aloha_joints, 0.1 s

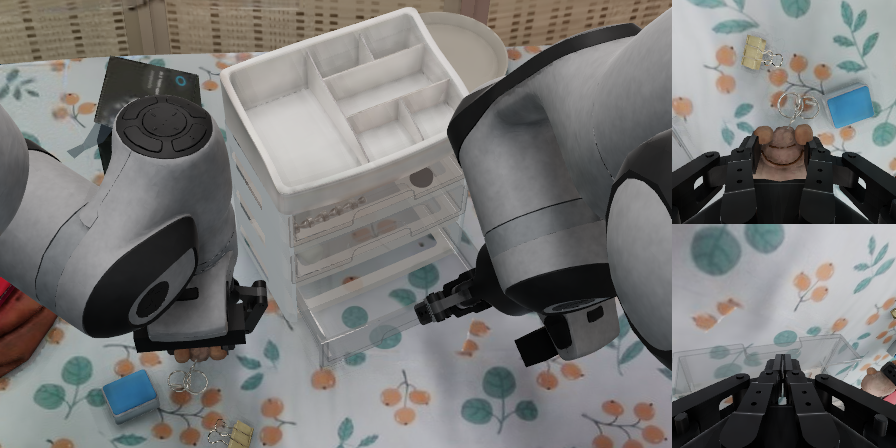R joints 10 11 1 -145 86 152 36, 465 -116 71, 24 53 -81, -54 77 34, 2. L joints 26 12 -41 -147 25 157 94, 439 113 67, 6 2 -100, -7 100 2, 36. Camera -121 2 965, 61 -2 -79, -4 -100 0
[0.453, 0.205, -0.709, -2.559, 0.443, 2.739, 1.638, 0.43, 0.175, 0.186, 0.018, -2.527, 1.501, 2.652, 0.633, 0.02]

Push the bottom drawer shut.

[0.335, 0.368, -0.584, -2.464, 0.603, 2.762, 1.506, 0.01, 0.185, 0.308, 0.037, -2.388, 1.626, 2.688, 0.519, 0.01]
